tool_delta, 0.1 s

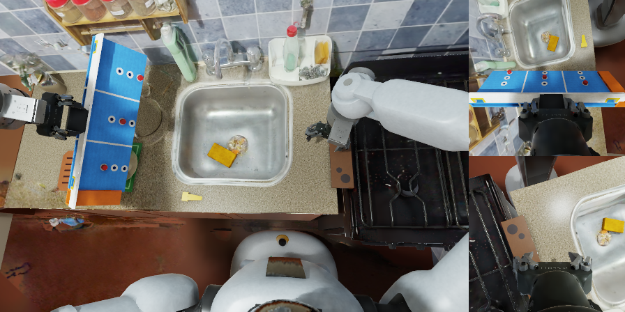R 138 891 273, -13 99 -7, -92 -10 38, 84. L -474 589 274, -1 97 26, -21 25 -94, 56. Camera 1363, -15 95 27, 99 16 0

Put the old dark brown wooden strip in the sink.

R495482493503497490501 L500500500500500500459
